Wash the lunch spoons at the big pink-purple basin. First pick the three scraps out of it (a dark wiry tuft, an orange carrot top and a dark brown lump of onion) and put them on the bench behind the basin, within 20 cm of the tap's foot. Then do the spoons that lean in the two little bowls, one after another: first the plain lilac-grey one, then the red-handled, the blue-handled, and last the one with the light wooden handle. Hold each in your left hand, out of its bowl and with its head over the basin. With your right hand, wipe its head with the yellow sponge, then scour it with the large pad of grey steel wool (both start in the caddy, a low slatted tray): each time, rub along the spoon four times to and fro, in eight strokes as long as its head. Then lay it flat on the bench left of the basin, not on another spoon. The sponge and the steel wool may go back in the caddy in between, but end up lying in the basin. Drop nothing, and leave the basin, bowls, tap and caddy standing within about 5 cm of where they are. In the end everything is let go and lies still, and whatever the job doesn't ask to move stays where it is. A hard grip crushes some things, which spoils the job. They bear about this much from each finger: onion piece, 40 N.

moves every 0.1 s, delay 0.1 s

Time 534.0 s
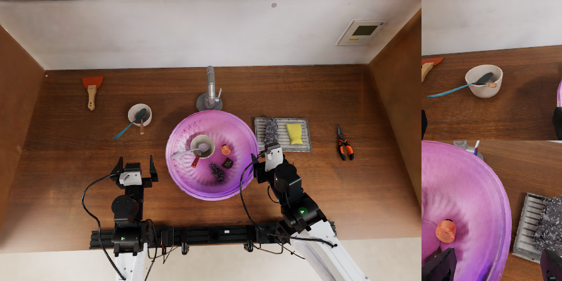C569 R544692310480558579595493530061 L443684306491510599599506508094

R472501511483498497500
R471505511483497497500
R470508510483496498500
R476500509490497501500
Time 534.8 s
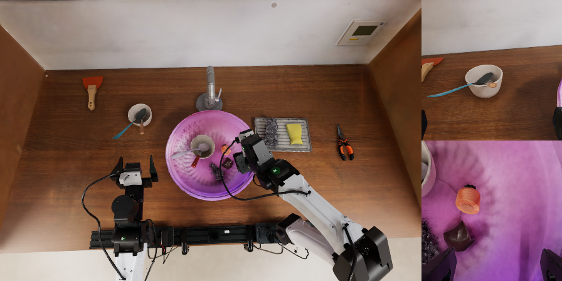C569 R532702313486586548592494539061 L443684306491510599599506508094

R481497505494497503500
R482496505495497503500
R482496506496497502500
R483497505496497502500
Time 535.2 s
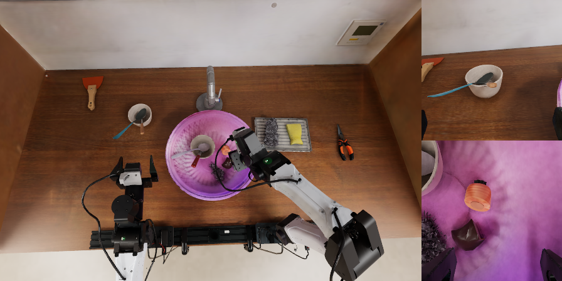C569 R529704313486590541591496541061 L443684306491510599599506508094

R484497505496498502500
R484497505496498502500
R485495505497498502500
R487493505499499503500
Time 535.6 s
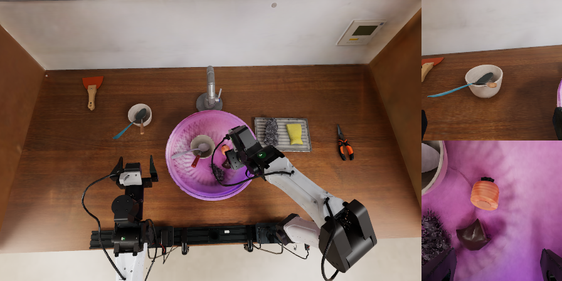C569 R527706313487593535590497543061 L443684306491510599599506508094

R489492505500499504500
R490492504501499503500
R491492504501499503500
R491492505501499503500
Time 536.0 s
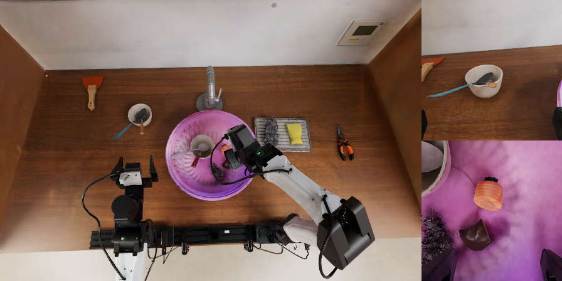C569 R526706313486593534590498544061 L443684306491510599599506508094

R493494503
R496497501
R498499500
hold
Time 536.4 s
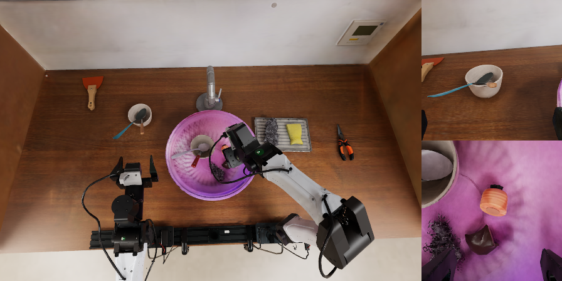C569 R525704314484592535590499544061 L443684306491510599599506508094

hold
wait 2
R495512507500504500500
R491524513500508500500
R490532516500509500500
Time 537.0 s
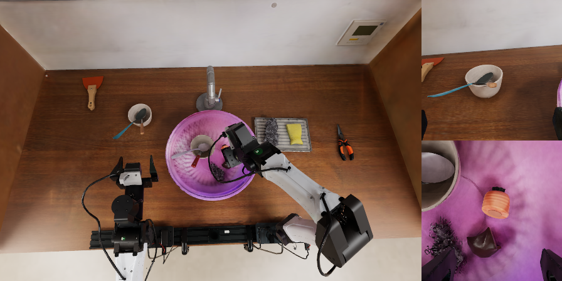C569 R521709317483592535591501542061 L443684306491510599599506508094

R494532515500510499500
R499530513500507498500
R503528511500505497500
R505521508501503497500
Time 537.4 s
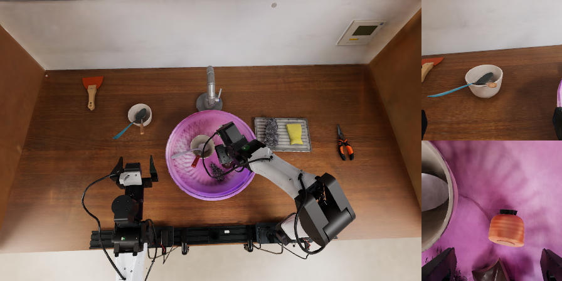C569 R518717320483592534593503537061 L443684306491510599599506508094

R507518506501503497500
R507517505501503497500
R508518504500502496500
R509518503500502496500
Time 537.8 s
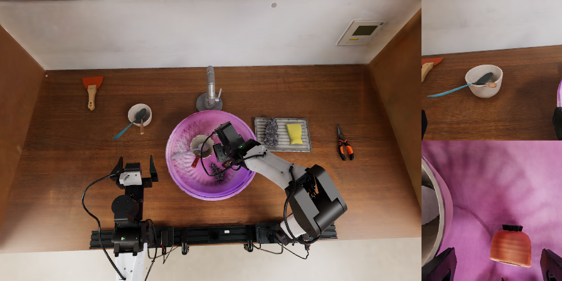C569 R517721323484592535593502537061 L443684306491510599599506508094

R508515503501502497500
R508514502501502497500
R510515499500501497500
R511517497499501497500
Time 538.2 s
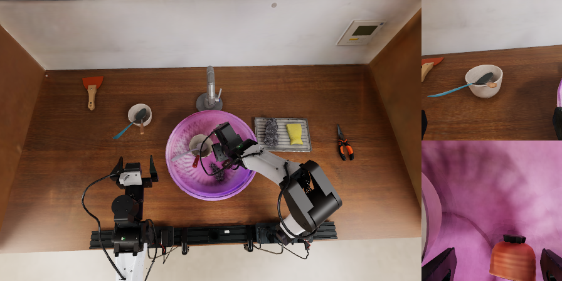C569 R516723324483592536593502537061 L443684306491510599599506508094

R512516496499501497500
R512514495499501496495
R512512495499501496495
R512511496499501496495
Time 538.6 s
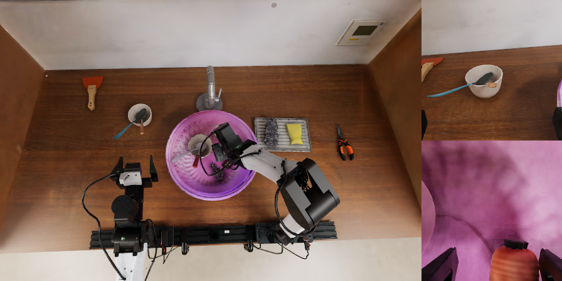C569 R516724324483592536593502537056 L443684306491510599599506508094

R512511495499501496495
R512511495499501497495
R511509496499501497495
R508504499
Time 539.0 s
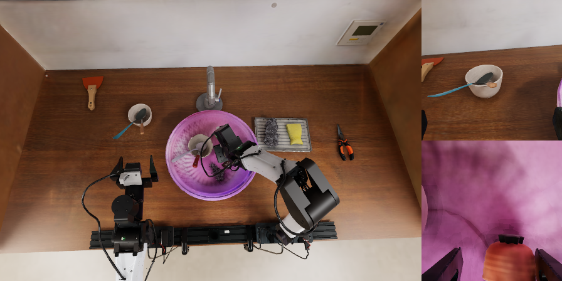C569 R517727323485592535593502536050 L443684306491510599599506508094

R504501502
R503500501
R502500501
hold
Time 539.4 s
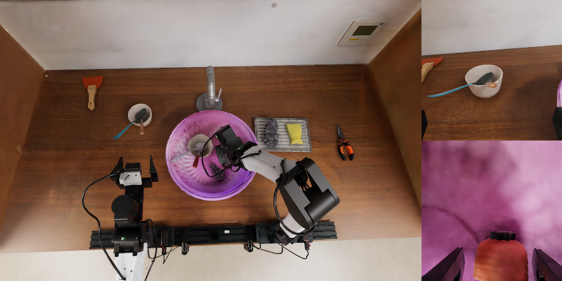C569 R518727323486592536594500535049 L443684306491510599599506508094

hold
hold
R499500500500500500495
R499500500500500500495
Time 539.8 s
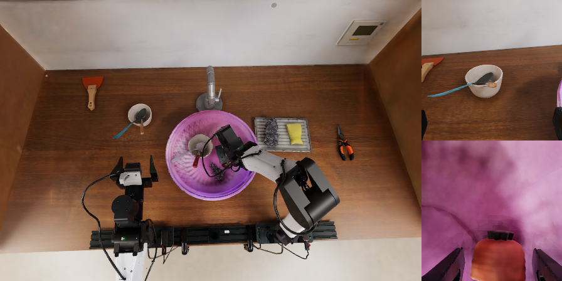C569 R519727323487592536593500535047 L443684306491510599599506508094

R499499500500500500495
R499500500500500500495
R499500500500500500495
R499499500500500500495
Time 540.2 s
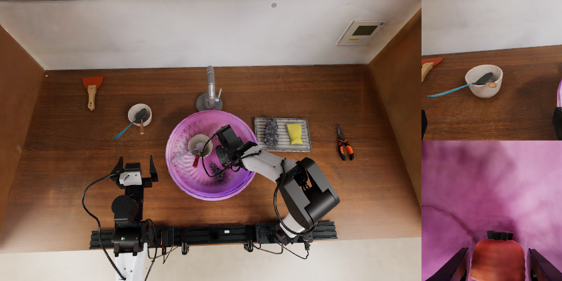C569 R519727323487592536594500535040 L443684306491510599599506508094

R499499500500500500495
R499499500500500500495
R499500500500500500495
R499499500500500500495
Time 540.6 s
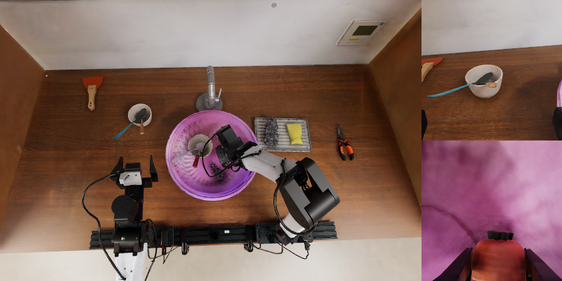C569 R519727323487592536594500535035 L443684306491510599599506508094

R499499500500500500495
R499500500500500500508
hold
hold
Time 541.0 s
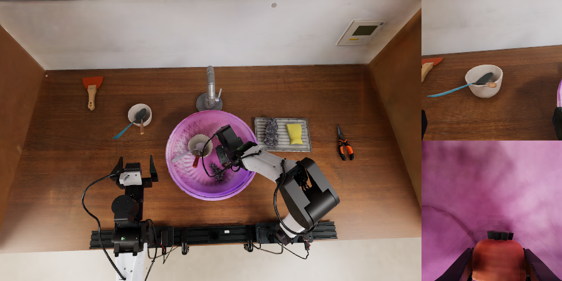C569 R519727323487592536594500535034 L443684306491510599599506508094

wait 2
R500483497
R501467493
R502445501
R499426516505502504500
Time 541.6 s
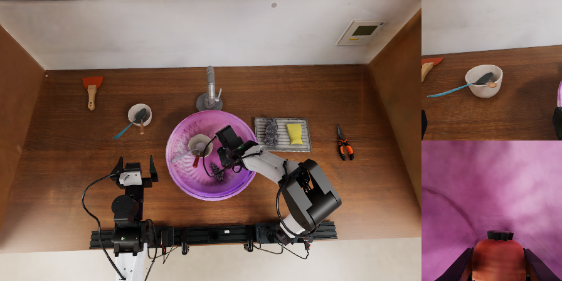C569 R522724319492595529593497535034 L443684306491510599599506508094

R497418531507502506500
R501420535506502506500
R507429539505502505500
R508434543504501505500
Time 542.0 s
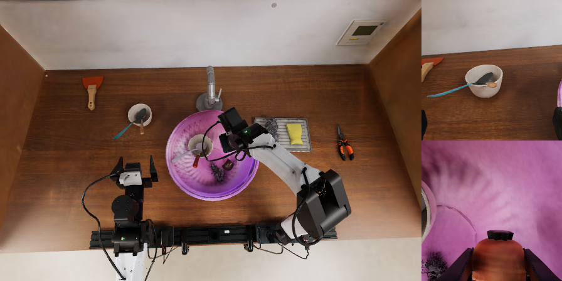C569 R523700328492594532595497531034 L443684306491510599599506508094

R509453544503500504500
R509472542501498503500
R509484538499497502500
R509488539499497502500
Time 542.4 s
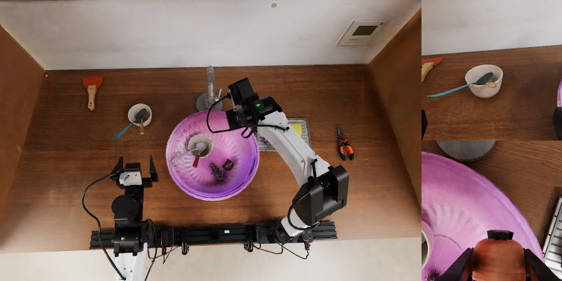C569 R528689343493594534596497527034 L443684306491510599599506508094

R508489541500498503500
R509492541500498503500
R505494527500497503500
R505497527500497503500
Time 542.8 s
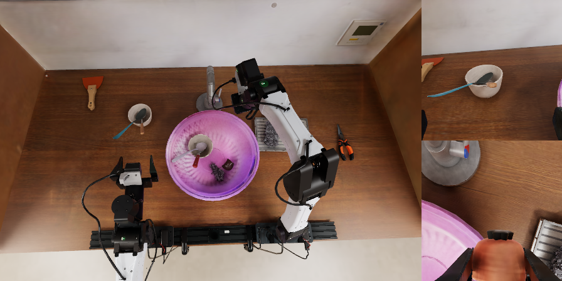C569 R533688356494594534597497526034 L443684306491510599599506508094

R506497530500497503500
R509499539500498503500
R510512536499499502500
R508521532
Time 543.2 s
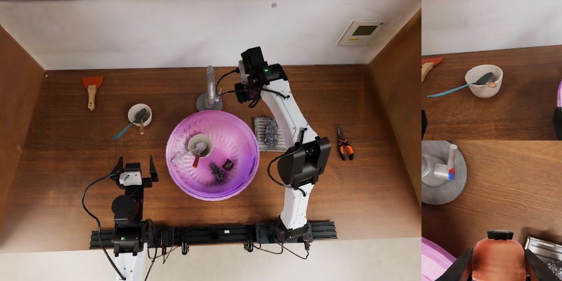C569 R537691368495594532597497525034 L443684306491510599599506508094

R505526527499499503500
R502530520500499503500
R500532515501499503500
R499537506
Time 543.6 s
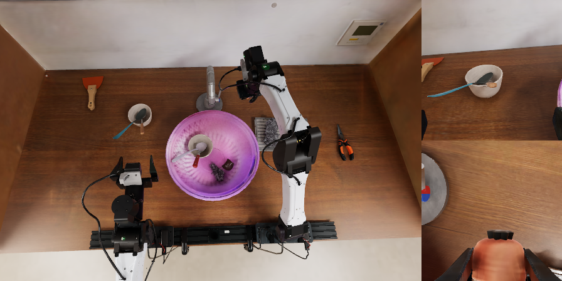C569 R538699376495594534597497524034 L443684306491510599599506508094

R499532498497499502500
R500537495495500502500
R500540497497500502500
R500543497497500502500
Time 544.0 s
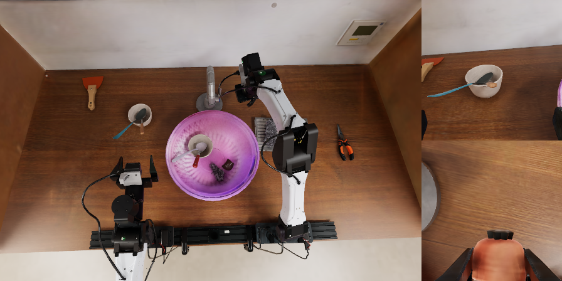C569 R538711377495594534597497524034 L443684306491510599599506508094

R501545494495500502500
R501541495496500502500
R500537496497500502500
R501536496497500502500
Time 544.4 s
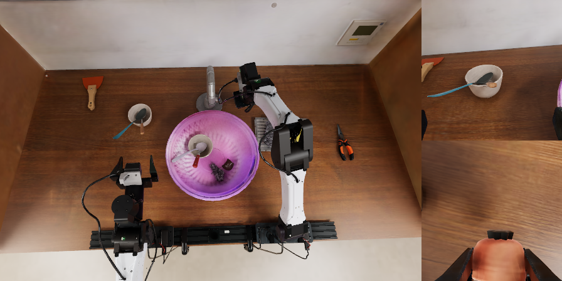C569 R538721376495594533597497524034 L443684306491510599599506508094

R501526495497500502500
R501517495497500502500
R500508496498500503500
R500505498
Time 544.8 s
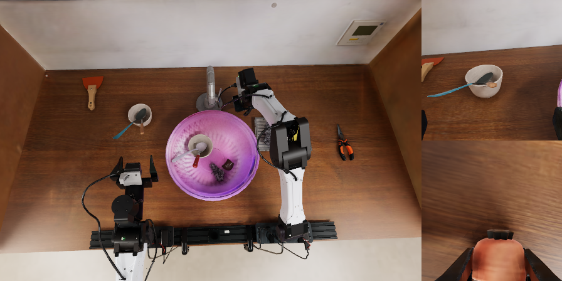C569 R538726376495595532597497524034 L443684306491510599599506508094

R500505497
R500505497
R500504497499500502520
R499502498499500502520
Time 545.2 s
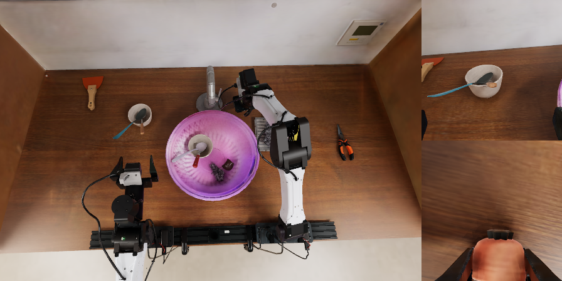C569 R538728375494595531597498524043 L443684306491510599599506508094

R499501499500500501511
hold
hold
hold
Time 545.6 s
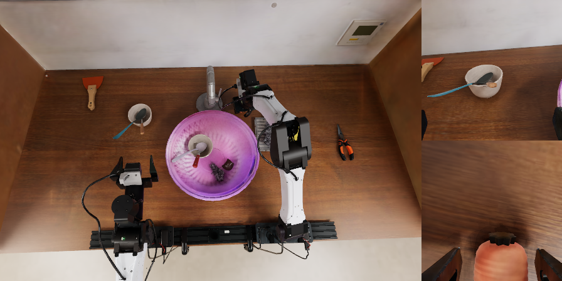C569 R538728375493595530597500524053 L443684306491510599599506508094

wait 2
R501482500
R502466499
R507446494499505499500
R511423497503510500500
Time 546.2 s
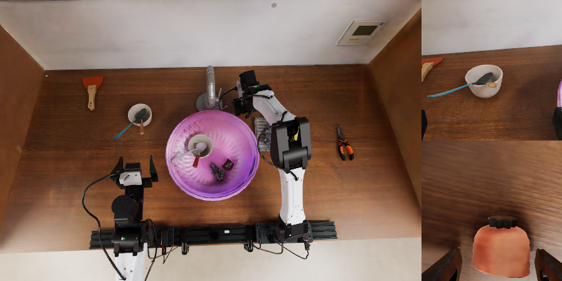C569 R540726369495598520597500523053 L443684306491510599599506508094

R508428506508509500500
R511423504509511500500
R517425494505513498500
R517427479502517496500
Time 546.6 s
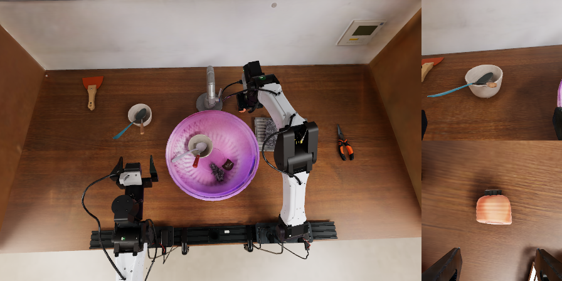C569 R542711365497598518599501514053 L443684306491510599599506508094

R513425474504520496500
R504438469505519496500
R497452468506517496500
R491468463504514496500
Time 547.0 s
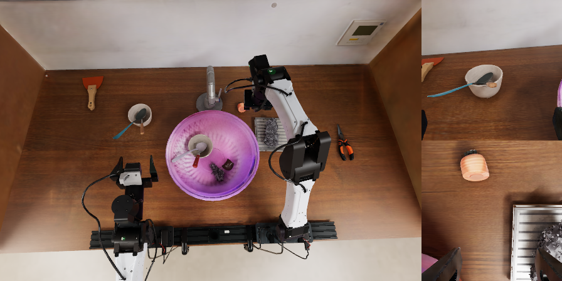C569 R544695356503598518600498496053 L443684306491510599599506508094

R490481457500513495500
R491487456499513495500
R491487457500513496500
R490485457501513496500
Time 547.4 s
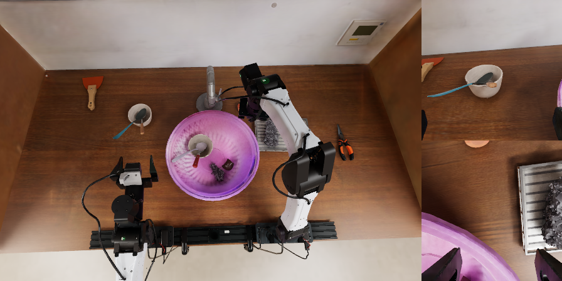C569 R539694342507599512599495485053 L443684306491510599599506508094

R491485457501513496500
R491486458502512496500
R490488458501513496500
R489490458501513496500
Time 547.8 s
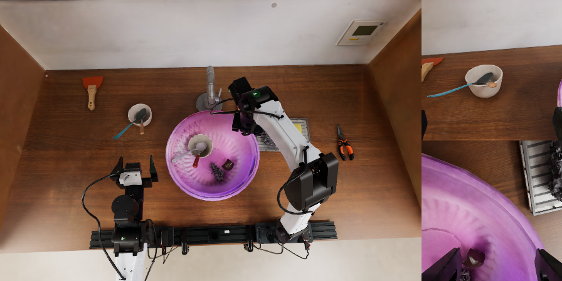C569 R534693328511599507596492474053 L443684306491510599599506508094

R488491460501513496500
R484499467501514496500
R480505475501514496500
R480508481501513496500
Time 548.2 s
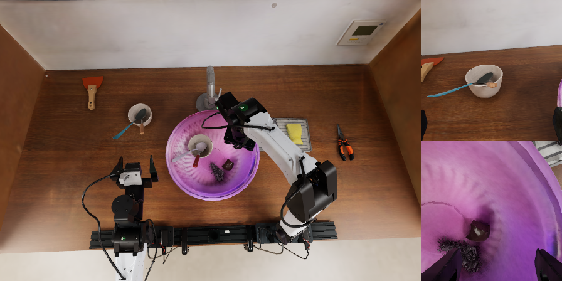C569 R526695316513599503592489462053 L443684306491510599599506508094

R485508486500511496500
R488512490499509495500
R490513493499507495500
R490511494499505496500
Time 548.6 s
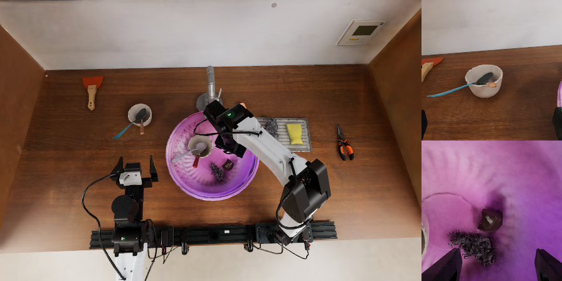C569 R521698313515599501588487455053 L443684306491510599599506508094

R491508496500504497500
R491506498500503498500
R491505498500502498500
R491504498
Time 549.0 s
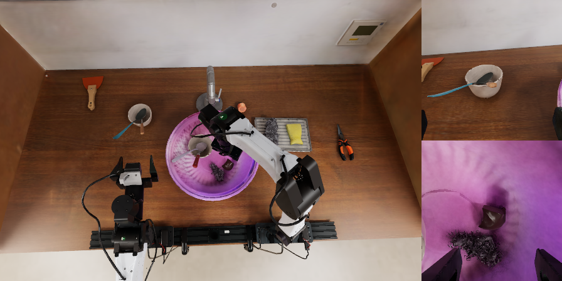C569 R520702312518598498586484451053 L443684306491510599599506508094

R489503499501501499500
R489502500501501499500
R490501501
R492498502
